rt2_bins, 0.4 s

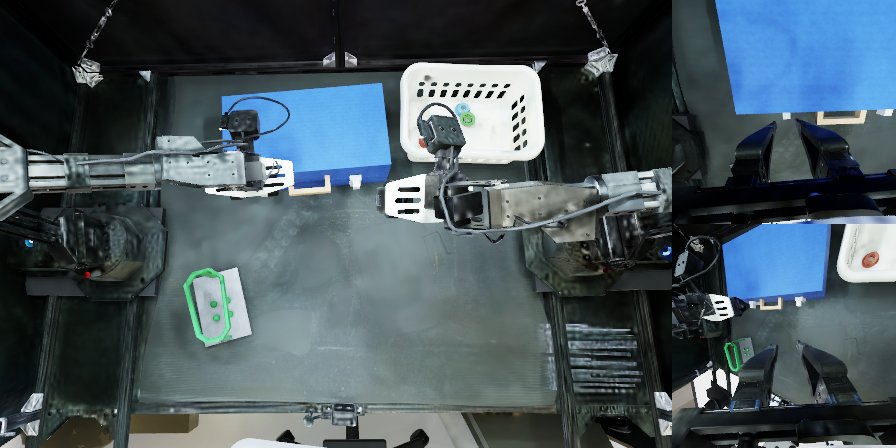R 47 -78 223, 31 46 -83, 11 -88 -45, 28. L 109 160 97, 23 4 -97, 9 -100 -2, 28. Camera -136 -5 860, 22 2 -98, -1 -100 -2

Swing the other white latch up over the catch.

0 128 128 128 128 128 128 135 126 128 152 128 128 128 134
